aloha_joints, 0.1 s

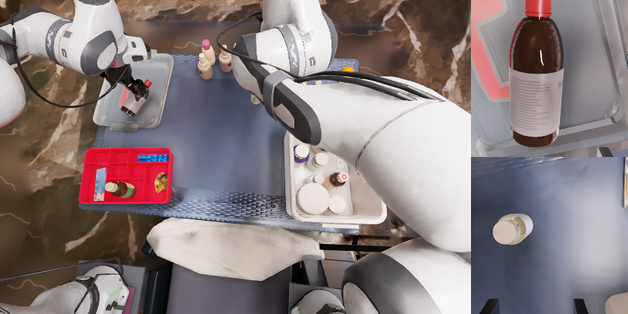R joints 7 27 14 -92 -7 121 30, 659 -135 210, 5 1 -100, -15 -99 -2, 54. L joints -1 33 -5 -94 17 117 5, 641 342 126, -13 23 -96, -36 -92 -17, 88. Camera 264 -94 862, 24 6 -97, 9 -100 -4
[-0.016, 0.572, -0.083, -1.646, 0.295, 2.035, 0.088, 0.99, 0.114, 0.475, 0.245, -1.611, -0.126, 2.120, 0.522, 0.62]

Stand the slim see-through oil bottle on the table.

[-0.038, 0.732, -0.078, -1.429, 0.313, 1.942, 0.113, 0.99, 0.184, 0.749, 0.224, -1.224, -0.160, 1.957, 0.572, 0.61]
